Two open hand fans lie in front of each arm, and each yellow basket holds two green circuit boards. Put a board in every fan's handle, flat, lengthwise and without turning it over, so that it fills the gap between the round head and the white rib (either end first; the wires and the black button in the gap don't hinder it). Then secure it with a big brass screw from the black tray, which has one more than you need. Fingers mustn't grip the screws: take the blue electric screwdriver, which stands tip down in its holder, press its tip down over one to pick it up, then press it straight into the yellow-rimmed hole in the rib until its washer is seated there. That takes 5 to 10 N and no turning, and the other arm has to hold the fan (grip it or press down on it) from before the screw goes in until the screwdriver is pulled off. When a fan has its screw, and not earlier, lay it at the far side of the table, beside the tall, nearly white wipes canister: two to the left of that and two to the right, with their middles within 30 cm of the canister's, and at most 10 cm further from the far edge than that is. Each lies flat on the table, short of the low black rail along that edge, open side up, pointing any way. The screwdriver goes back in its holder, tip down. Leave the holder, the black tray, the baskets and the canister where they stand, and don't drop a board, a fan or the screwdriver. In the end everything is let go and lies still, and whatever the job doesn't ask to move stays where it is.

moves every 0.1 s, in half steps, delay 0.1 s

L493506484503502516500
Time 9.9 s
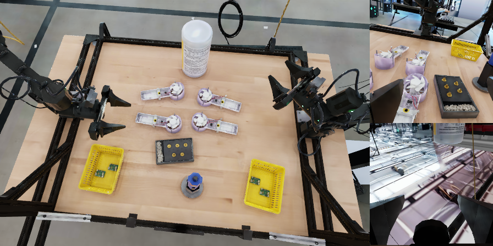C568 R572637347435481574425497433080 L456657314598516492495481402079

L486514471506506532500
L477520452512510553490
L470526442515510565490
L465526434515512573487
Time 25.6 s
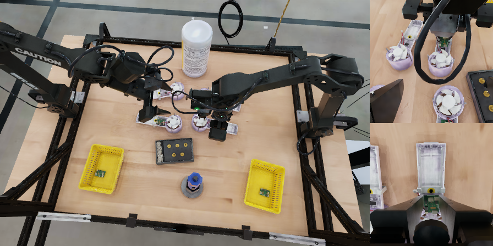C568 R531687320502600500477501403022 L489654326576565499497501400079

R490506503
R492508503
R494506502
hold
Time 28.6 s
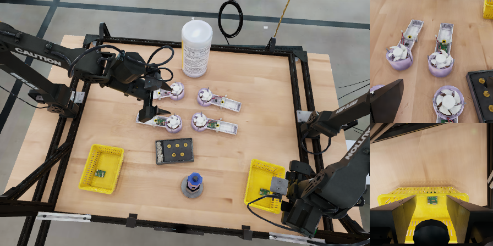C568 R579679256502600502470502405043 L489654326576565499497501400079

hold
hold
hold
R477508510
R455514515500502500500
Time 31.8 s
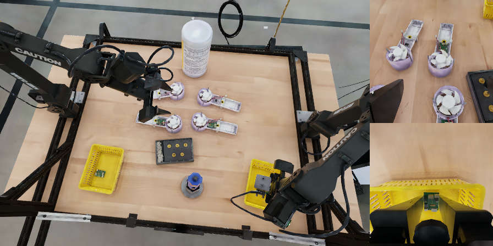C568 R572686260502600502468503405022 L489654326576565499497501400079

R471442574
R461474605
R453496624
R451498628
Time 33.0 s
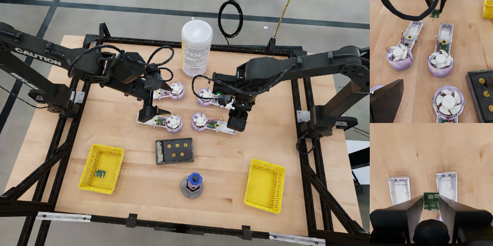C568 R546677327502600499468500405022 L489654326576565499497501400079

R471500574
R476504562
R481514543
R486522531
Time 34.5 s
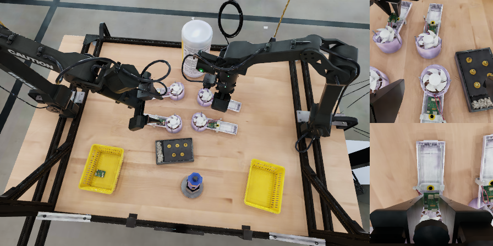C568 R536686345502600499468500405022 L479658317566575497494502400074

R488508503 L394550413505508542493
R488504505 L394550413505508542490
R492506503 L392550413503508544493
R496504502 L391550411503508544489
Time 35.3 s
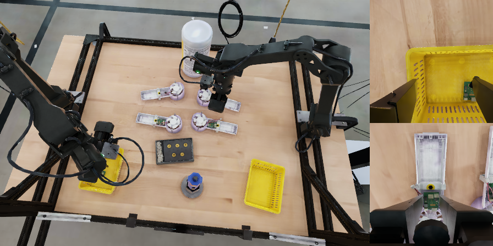C568 R534688346502600500468500405027 L437677283514599500482502402050

R492446478499496510500 L436544448502504524500
R485448435498486530507 L464548470503502514500
R477464395497478548507 L483546483500502506500
R473478374496472560512 L498528496
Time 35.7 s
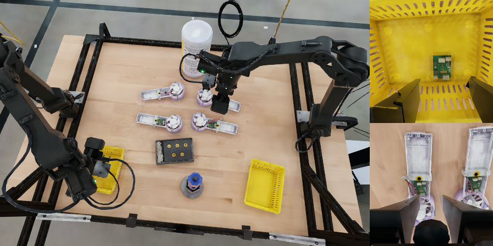C568 R532680338488599499474496403033 L426686275500600501479501402045

R471480372497470564508 L498510500
R471482370497468566512
R471482370497470566508
R473480370497470566512
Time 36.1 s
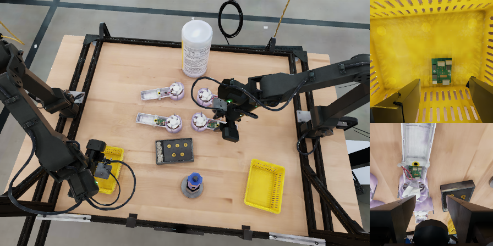C568 R525676312447584490499488401047 L426689275500600501479501402045

R475480369497470566508
R475478371497470564512
R475478373496470562508
R480482393498476552509
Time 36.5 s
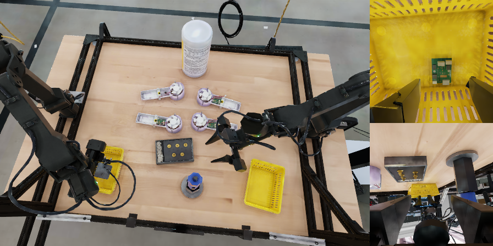C568 R519672285419552474526491404062 L426689275500600501479501402045

R483486409497480544506
R487490433498486532506
R490492449500490524500
R494494476499496512500
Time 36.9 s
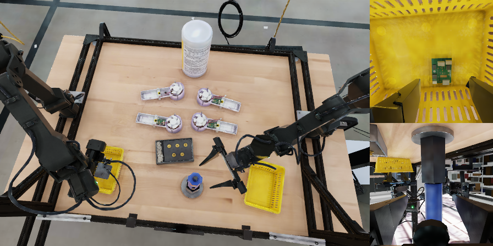C568 R515670268412528461540499408071 L426689275500600501479501402045

R499498492
hold
hold
hold
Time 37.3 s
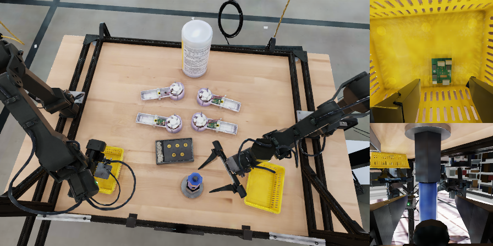C568 R515670266412525460541501409071 L426689275500600501479501402045

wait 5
R481502493 L500470500
R465504486 L500442500
R454504479 L500436500500498502500
R454504477 L498448502
R461504481 L502470498
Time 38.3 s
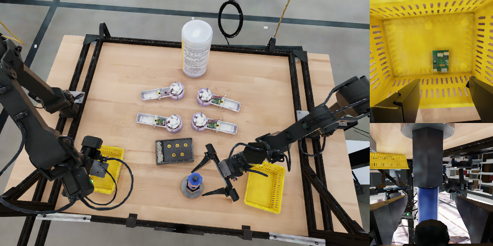C568 R508671263411525461541501409071 L426679275499600502479501402045

R467504486 L502490498
R481500491
R494498496
R500498500500500500460
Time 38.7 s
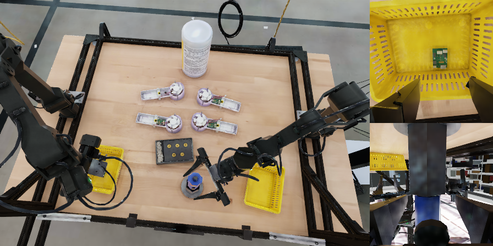C568 R503672261411525461541501409071 L426677275499600501479501402045

R500500500500500500460
R500500500500500500460
R500500500500500500460
R502500498500500500467
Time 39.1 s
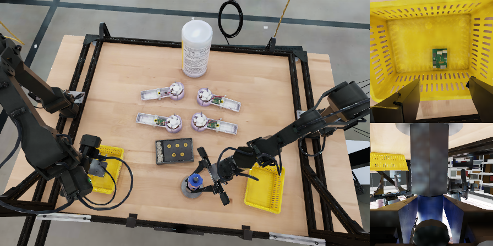C568 R503671262411525461540501408034 L426677275499600501479501402045

R502500498500500500468
R500500500500500500468
R498500500500500500468
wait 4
R502472500 L498526500
R502442500 L498554500
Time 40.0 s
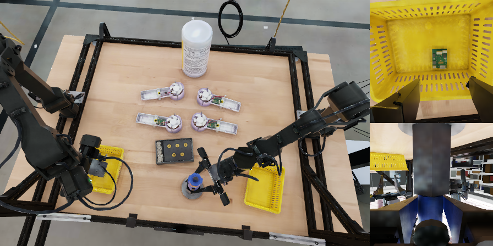C568 R503671261411525461540501408033 L426677274499600501479501402045

R502408500 L496566502
R500390502 L498560502
R500382500 L498544500
R502384502 L500532500
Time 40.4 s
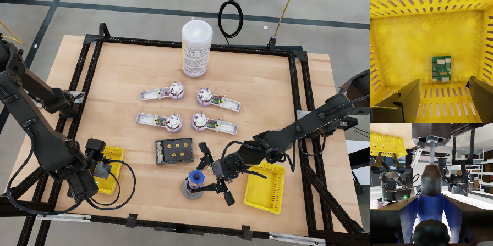C568 R503653261411525461540501409033 L426688275499600501479501402045

R493418549500520502490 L498528500
R485454595498540502490 L498528502
R479484628498554500490 L498518502
R478494636498558500490 L500506502
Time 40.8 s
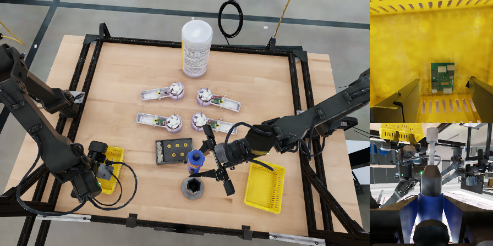C568 R501639273406525477525501403033 L426694275499600501479501402045

R482500620498552500490 L500500500500500498467
R485502605498546500490 L500500500500500498467
R489516573500532500490 L500502502500500500478
R492530551500522500490 L500500502502500500491
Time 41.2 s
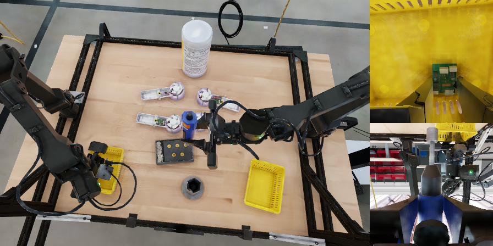C568 R497640296404525509491501400033 L425694274500600501479501402022

R496544528500512500490 L500500500502500500491
R497550512 L498500498500500500491
R498556502
R500556500
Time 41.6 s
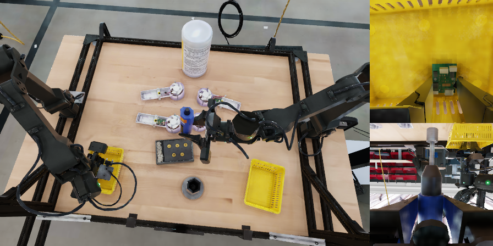C568 R497649301405525517483502401033 L425694275499600501479501402022

R500554498
R498556500
R498548500
R500538500
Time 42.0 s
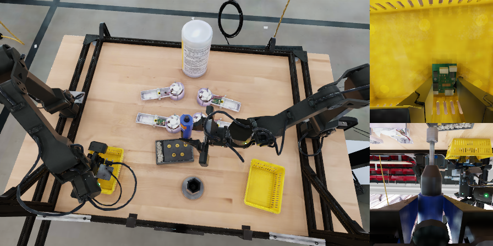C568 R497660301405525517483502401033 L425694275499600501479501402022

R500520500
R500506500
hold
hold
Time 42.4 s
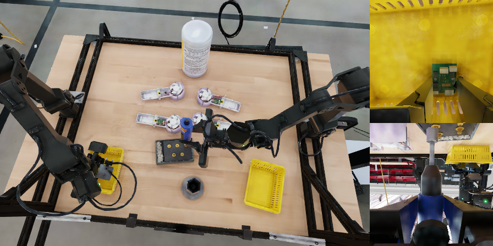C568 R497664301405525517483502401033 L425694275499600501479501402022

L500468500
L500436500
L511416517500498500490
L521414537500496500490
L541444571500490500490
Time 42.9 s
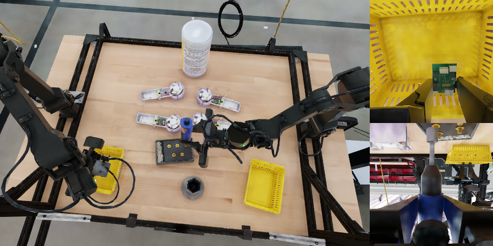C568 R497664301405525517483502401033 L427682277499600501481501402022

L555476596500488500490
L568496615500484500490
L569500621500484500490
L569502623502484500490
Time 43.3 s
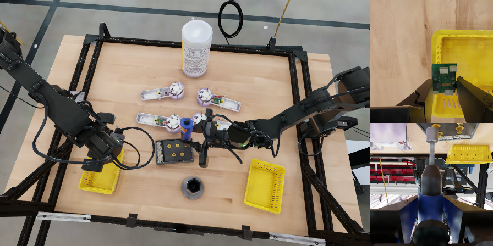C568 R497664301405525517483502401033 L438676296499600501490501400022

L571500621502486500490
L573500621500484500490
L571500623500484500490
L569500621500484500490
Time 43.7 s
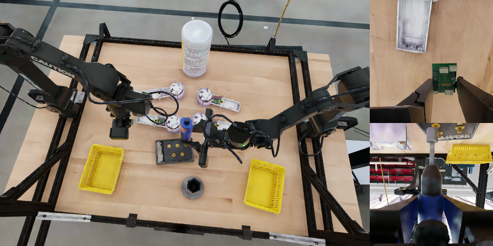C568 R497664301405525517483502401033 L452676320499600501501501400022

L571500619500486500490
L562502604500488500490
L555500590502488500490
L541502569500490500490
